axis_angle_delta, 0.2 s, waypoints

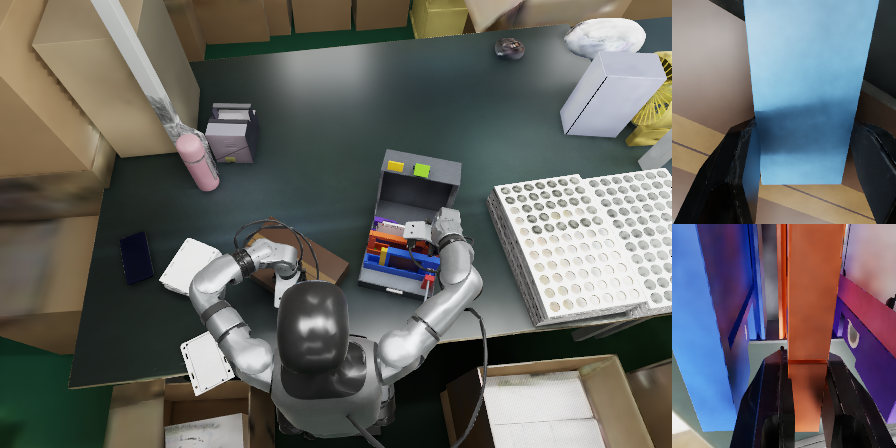R 317 -292 111, 4 -1 -100, 95 -30 4, 14. L 247 94 82, -3 0 -100, 11 99 0, 48. Camera -131 -30 1120, 47 0 -88, -5 -100 -2

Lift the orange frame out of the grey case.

right position: 0.0 0.1 -0.3; rotation: 0.32 0.71 0.63 0.2; gripper: 0.0
left position: 0.0 0.0 0.0; rotation: 0.24 -0.41 0.88 0.1; gripper: 3.7
